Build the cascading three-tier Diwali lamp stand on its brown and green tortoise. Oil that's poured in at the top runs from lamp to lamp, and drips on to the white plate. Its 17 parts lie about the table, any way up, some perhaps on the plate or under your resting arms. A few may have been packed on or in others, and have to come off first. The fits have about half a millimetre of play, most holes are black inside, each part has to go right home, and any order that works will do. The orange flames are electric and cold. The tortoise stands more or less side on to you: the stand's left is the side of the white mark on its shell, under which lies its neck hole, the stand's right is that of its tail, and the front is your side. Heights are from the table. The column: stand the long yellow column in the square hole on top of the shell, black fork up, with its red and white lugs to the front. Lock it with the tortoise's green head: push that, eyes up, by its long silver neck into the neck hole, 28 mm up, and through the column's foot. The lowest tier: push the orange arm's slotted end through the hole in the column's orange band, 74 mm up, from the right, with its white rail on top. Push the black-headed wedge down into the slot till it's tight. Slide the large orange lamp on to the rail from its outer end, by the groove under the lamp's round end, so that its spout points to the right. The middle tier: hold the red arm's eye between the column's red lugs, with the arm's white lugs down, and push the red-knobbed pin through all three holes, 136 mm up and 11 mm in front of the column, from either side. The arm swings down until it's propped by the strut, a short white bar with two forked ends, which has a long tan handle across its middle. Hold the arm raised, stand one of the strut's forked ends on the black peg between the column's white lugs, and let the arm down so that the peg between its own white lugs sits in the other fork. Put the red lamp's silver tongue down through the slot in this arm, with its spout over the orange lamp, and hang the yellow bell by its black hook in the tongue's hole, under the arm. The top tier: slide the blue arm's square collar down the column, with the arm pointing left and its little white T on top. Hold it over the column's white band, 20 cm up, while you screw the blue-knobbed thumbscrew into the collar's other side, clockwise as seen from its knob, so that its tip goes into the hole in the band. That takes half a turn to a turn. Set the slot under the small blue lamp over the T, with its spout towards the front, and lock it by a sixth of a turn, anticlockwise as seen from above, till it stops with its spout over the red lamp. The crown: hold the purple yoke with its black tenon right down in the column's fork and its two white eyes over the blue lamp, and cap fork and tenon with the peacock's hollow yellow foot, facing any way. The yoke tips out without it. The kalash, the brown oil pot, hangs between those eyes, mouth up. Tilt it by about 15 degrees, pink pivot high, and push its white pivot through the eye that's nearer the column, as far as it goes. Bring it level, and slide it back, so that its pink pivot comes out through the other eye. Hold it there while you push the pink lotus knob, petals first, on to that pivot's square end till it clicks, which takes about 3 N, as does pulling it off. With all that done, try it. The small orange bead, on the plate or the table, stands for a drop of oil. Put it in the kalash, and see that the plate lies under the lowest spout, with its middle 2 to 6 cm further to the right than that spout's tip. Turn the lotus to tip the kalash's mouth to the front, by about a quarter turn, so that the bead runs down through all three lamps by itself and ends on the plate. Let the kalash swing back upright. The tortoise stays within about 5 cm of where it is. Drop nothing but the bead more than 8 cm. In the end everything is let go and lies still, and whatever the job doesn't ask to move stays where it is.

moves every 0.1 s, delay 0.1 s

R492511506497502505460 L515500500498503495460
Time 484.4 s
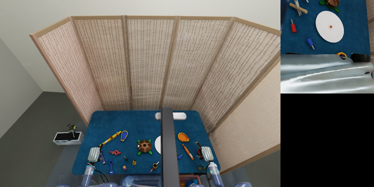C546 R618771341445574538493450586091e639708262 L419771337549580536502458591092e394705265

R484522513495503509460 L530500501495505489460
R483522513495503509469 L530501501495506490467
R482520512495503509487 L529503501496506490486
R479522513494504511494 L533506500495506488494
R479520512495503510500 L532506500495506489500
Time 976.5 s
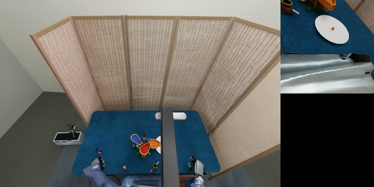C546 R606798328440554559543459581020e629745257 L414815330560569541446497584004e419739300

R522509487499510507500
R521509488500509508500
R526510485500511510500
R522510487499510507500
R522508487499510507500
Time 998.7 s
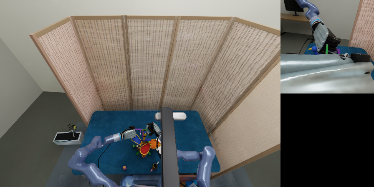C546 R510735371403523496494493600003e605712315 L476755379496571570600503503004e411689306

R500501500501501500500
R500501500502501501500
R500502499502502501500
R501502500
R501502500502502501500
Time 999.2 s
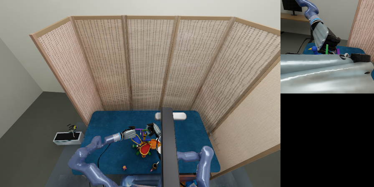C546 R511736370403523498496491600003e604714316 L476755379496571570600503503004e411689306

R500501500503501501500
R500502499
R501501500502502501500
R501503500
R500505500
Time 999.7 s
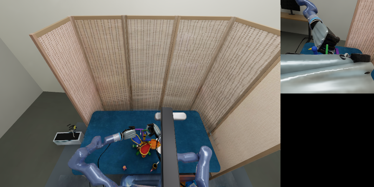C546 R511737370403522501498488599003e603717316 L476755379496571570600503503004e411689306

R500504500
R500504501
R501504501
R501505500
R501506501
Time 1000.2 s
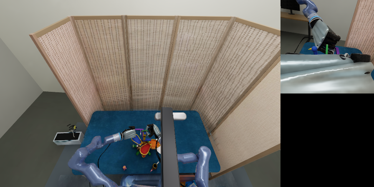C546 R510739370402522501498488599003e603718316 L476755379496571570600503503004e411689306

R501508501
R501509500
R500500500
R500500500
R499500501
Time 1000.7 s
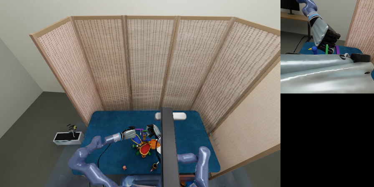C546 R510740371402522501499488599003e603720316 L476755379496571570600503502004e411689306

hold
hold
hold
hold
hold
hold
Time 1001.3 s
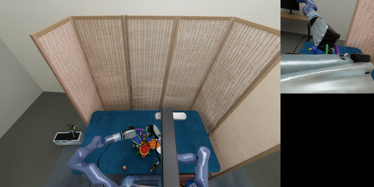C546 R510741371402522502499488599003e603720316 L476755379496571570600503503004e411689306

hold
R502501498
R503501497501500501500
R503504498
R500500500
R500500500
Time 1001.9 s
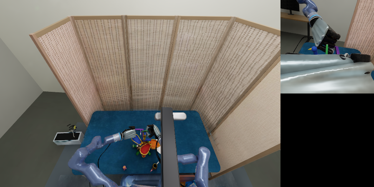C546 R511740370402520502499486599003e603721315 L476754379496571570600503502005e411689306

hold
hold
hold
L500499500501500501499
hold
L500498500501500501499
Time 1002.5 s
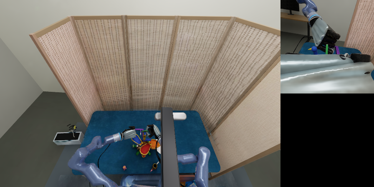C546 R511740370402521502499487599003e603721315 L476754379496571571600504503005e411689305

L500497501502500502499
L501498500
L501500500
L501502499
L501503499
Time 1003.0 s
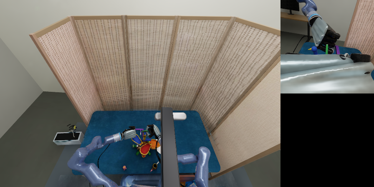C546 R511740370402521502499487599003e603721315 L476754379494569572600505503005e411688305

L501503499
L501502498
hold
hold
hold
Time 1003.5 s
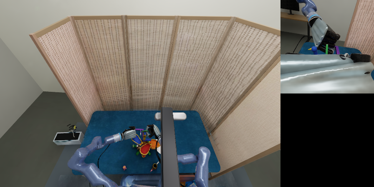C546 R511740370402521502499487599003e603721315 L476755379494569572600506503005e410689305

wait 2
R500501499
R500502498
R500504499
R500507499
R500507499
R500506499
R500507500
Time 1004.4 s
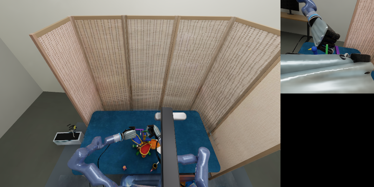C546 R511741370402520502499486599003e603722315 L476755379494569572600506503005e410689305

R500508500
R500500500500500500500
hold
hold
hold
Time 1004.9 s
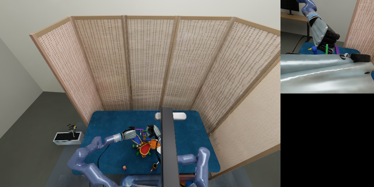C546 R511741370402520502499486599003e603722315 L476755379494569572600506503005e410689305

hold
hold
R499500500498501499500
R499500499498502498500
R499500499498502499500
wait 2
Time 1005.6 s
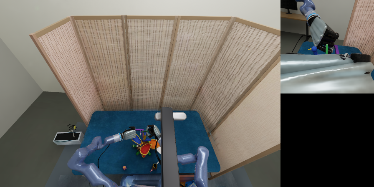C546 R511741370402522504501488599003e601721316 L476755379494569572600506503005e410689305

hold
hold
R499502499
R499504499
R499505500
R500506500
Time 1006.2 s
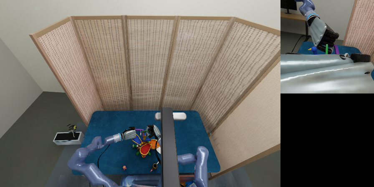C546 R511741370402522505502487599003e601721316 L476755379494569572600506503005e410689305

R500500500500500500500
R500500500
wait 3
R500501499499499500500
R500502499
R499503499
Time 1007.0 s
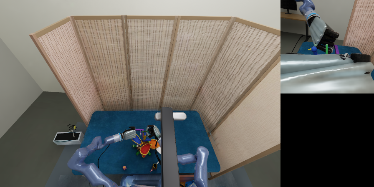C546 R511742370402521504502488599003e601721316 L476755379494569572600506503005e410689305

R499504500
R499505500
R500506499
R500500500500500500500
hold
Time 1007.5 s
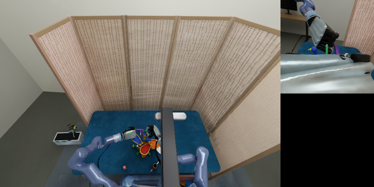C546 R511742371402521504502487599003e601722316 L476755379494569572600506503005e410689305

hold
hold
hold
L501499501501501500499
L501499502
L501499502502502500499
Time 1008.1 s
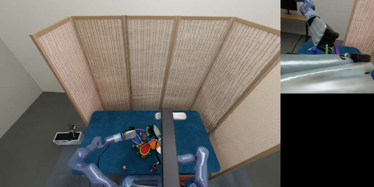C546 R511742371402521504502487599003e601722316 L476755379494569572600506502005e410689305

L501498501
L501499500
L502500498
L502500498
L501500499
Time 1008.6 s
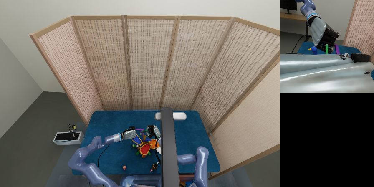C546 R511742371402521504502487599003e601722316 L476754379495568573600506501005e411690306

L500500500
hold
hold
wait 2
R500500499500501500500
R500500499499502500500
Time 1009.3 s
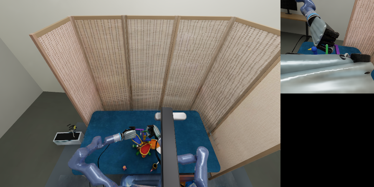C546 R511742371402521504502487599003e601722316 L476754379495568573600506501005e411690306

R500499499
R500499499
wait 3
R500501499
R500502499
R500503499
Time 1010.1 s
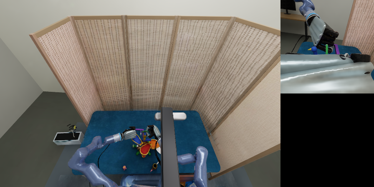C546 R511742370402521506503488599003e600722316 L476754379495568573600506501005e411690306

R500503499
R500504499
R500505499
R500500500
R500500500500500500500
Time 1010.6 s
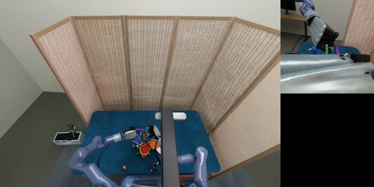C546 R511742370402521506503487599003e600722316 L476754379495568573600506501005e411690306

hold
hold
hold
hold
R500500500499501500500
hold
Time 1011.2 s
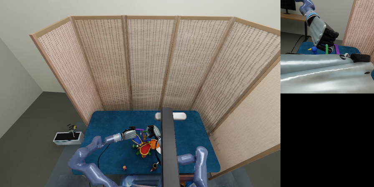C546 R511742370402521506503487599003e600722316 L476754379496568573600506501005e411690306

R500500500499502500500
R500500500498503500500
R501500499498502500500
R501500499498502501500
hold
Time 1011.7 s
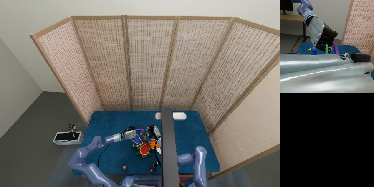C546 R511742370403521508506490599003e598722317 L476754379496568573600506501005e411690306

hold
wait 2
R500501500
R500502500
R500503500
R500504500
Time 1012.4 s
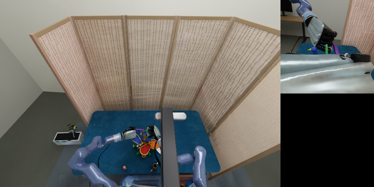C546 R511742370403520509507490599003e598722317 L476754379496568573600506501005e411690306

R500500500
hold
hold
hold
hold
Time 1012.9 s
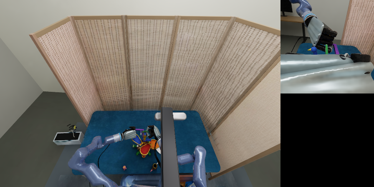C546 R511742370402520509507491599003e598723317 L476754379496568573600506501005e411690306

R500501500
R500502501
R500503501
R500503501
R500500500
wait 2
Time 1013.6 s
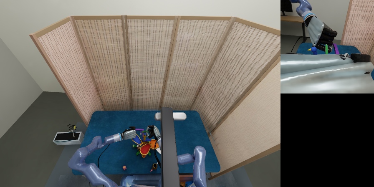C546 R511743371402520509507491599003e598723317 L476754379495568573600506501005e411690306

hold
hold
R500500500500500500515 L500500500500500500517
R500499501500500500515 L500500500500500500517
R500499501500500500509 L500500500500500500511
R501498501
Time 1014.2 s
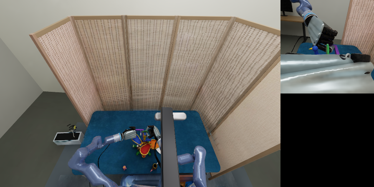C546 R511743370403521509507491599010e598722317 L476754379496568573600506501012e411689305

R506494499 L499498497
R510491497 L498495494
R520485498 L498491489
R528480498 L498488487
R527486499496508502524 L498484484
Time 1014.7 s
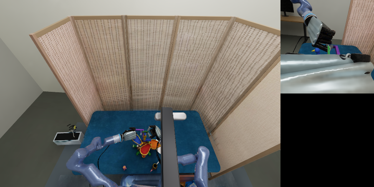C546 R516739369403521508506491599011e601720317 L477752375496568573600505500013e410687303

R521497500492514503523 L498482483
R516505499490516504513 L498489490
R514508499490516504500 L497497498
R514512498489517504500 L497501501
R513512497489517504500 L498500501
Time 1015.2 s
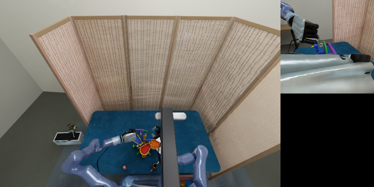C546 R524739368405518525527505596030e597718318 L477747370496568573600505500013e409681299

R513514495489517503500
R512516494490516503500e477489506
R512518491490516504500e482468507
R512519490489515502500
R511521488489515501500
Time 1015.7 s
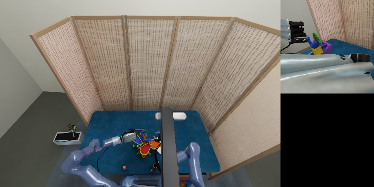C546 R531748365416518551554528579030e583714322 L477747370496568573600505501013e408681299

R510521487489516502500e482482502
R509522485489515502500
R507522485489515503500
R506523483489515503500
R505522482489515503500
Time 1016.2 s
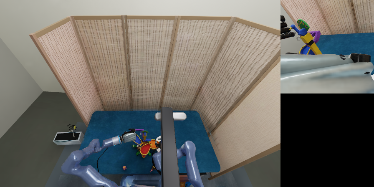C546 R535759358432526568571544554030e575709323 L476747370496568573600506501013e408681299

R504523481489515503500
R503523480489516503500e488499499
R502524479489516503500e489497499
R500524478489515504500
R499524477490515504500
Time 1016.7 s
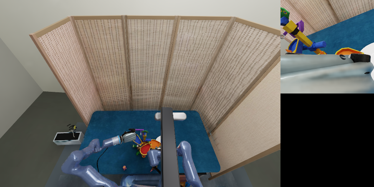C546 R537771348451537579579556523030e568710322 L476747370496568573600506501013e408681299

R498524477490516504500
R497525476489516504500e493498499
R496525476489516504500e495494500
R494525476489515504500
R493526475489515504500
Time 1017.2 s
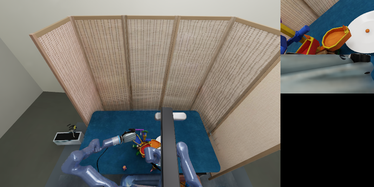C546 R536784336471549582577563489030e565712322 L476747370496568573600506501013e408681299

R496515485494510503500e498500500
R495515485494510503500e498498500
R493520481492513503500
R493516484494509503500
R494516485494510502500
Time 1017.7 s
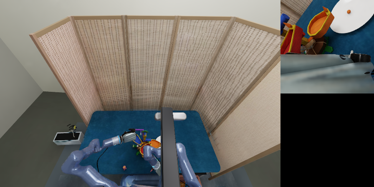C546 R533794326485560579569563465030e563716321 L476747370496568573600506501013e408681299

R492521481492513503500
R492518484493510503500
R493515488494509502500
R493516488495509502500
R493516487495509502500
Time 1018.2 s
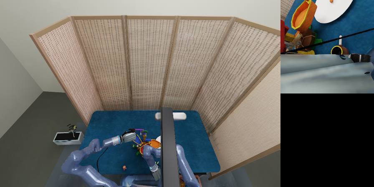C546 R530802318496568573560561447030e562722320 L476747370496568573600506501013e408681299

R495513490495507502500e500504499
R496511494497506502500e499501500
R497510498498504501500
R498508500498503500500
R499507500499503500500
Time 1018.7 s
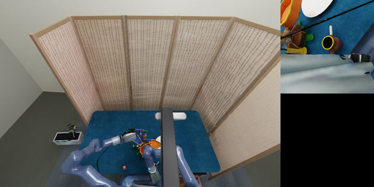C546 R527808314501573569552558438030e561726319 L476747370496568573600506501013e408681299

R498506499499503501500
R499507500499503501500
R499507501
R499506501499502500500e497496500
R500503500e498495501
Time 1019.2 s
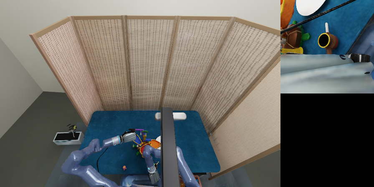C546 R527812313502574567550557435030e561727319 L476747370496568573600506501013e408681299

hold
hold
hold
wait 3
R500505506500500500505
R500511511500500500505
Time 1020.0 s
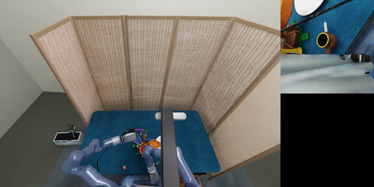C546 R527812314503575567549557434031e560726319 L476747370496568573600506501013e408681299

R501513512
R501512510
R500510508
R500508507
R500507503500500500485e495497499
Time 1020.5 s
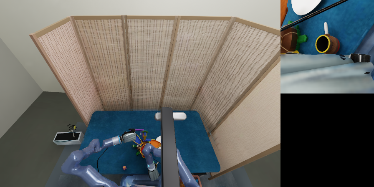C546 R527818319503575567549557434032e558729317 L476747370496568573600506501013e408681299

R500506501500500500485e496496500
R499505499500500500485
R500504500500500500493
R500503499
hold
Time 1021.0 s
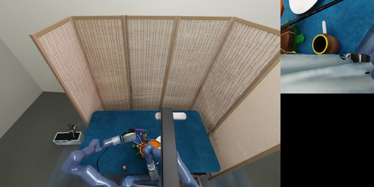C546 R527820320503574567548557434014e557728317 L476747370496568573600506501013e408681299

R500500499500499500487
R500500500500499500487
R500500500500500500491
R500500500500500500491
R500500500500500500491
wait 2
R500495500
R500490500
